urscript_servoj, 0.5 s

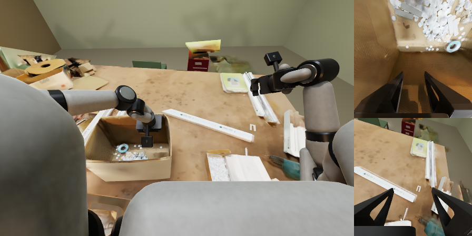R joints -8 30 18 -136 47 89 19, 553 -309 345, 75 -13 -65, 2 -98 21, 89. L joints -59 57 -74 -106 -59 -32 -50, 455 174 167, 23 2 -97, -4 100 1, 49. Torso joints 707. Base. Camera 62 58 659, 70 0 -72, 0 -100 0
servoj([-0.1385, 0.5212, 0.3172, -2.3773, 0.8128, 1.5555, 0.3359]) # right
rq_move(2) # right
servoj([-1.0300, 0.9936, -1.2912, -1.8458, -1.0211, -0.5661, -0.8763]) # left
rq_move(117) # left
set_torso([0.707])
set_base([0.000, 0.000, 0.0000])

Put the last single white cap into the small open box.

servoj([-0.8859, 0.8689, -1.2912, -1.6949, -1.1720, -0.5056, -0.8075]) # left
rq_move(112) # left
set_base([0.000, 0.000, 0.0001])
